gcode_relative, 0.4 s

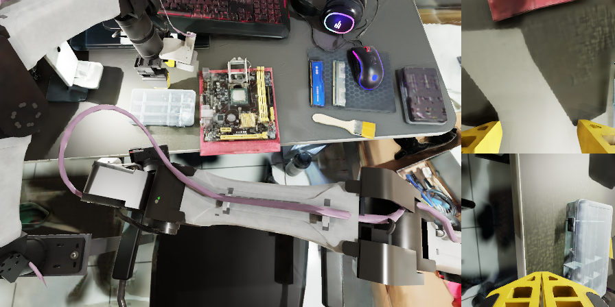R 201 165 55, 61 34 -72, 76 3 65, 0. L 432 150 15, -4 -18 -98, -99 14 2, 56. Camera 53 -1 559, 28 -1 -96, -2 -100 1

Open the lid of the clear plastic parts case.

T1 G91 G1 X0.1 Y-0.7 Z-0.2
T2 G91 G1 X-11.4 Y2.0 Z0.3 A-0.3 B0.0 C-0.1 S88.1
